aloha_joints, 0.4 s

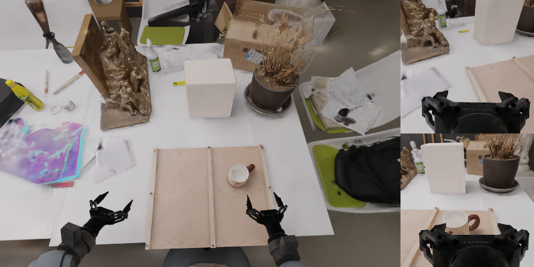R joints -125 74 29 139 10 -15 5, 318 -201 179, 90 11 -43, 11 -99 -3, 102. L joints 129 -71 -74 -137 -29 31 31, 299 334 200, 78 -24 -58, -28 -96 1, 102. Camera 151 16 1000, 46 2 -89, 2 -100 -2
[2.257, -1.232, -1.297, -2.383, -0.501, 0.544, 0.549, 1.00, -2.183, 1.287, 0.507, 2.426, 0.183, -0.264, 0.093, 1.00]

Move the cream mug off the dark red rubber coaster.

[2.257, -1.232, -1.297, -2.383, -0.501, 0.544, 0.549, 1.00, -1.735, 1.083, 0.206, 2.465, 0.682, -0.733, 0.714, 1.00]
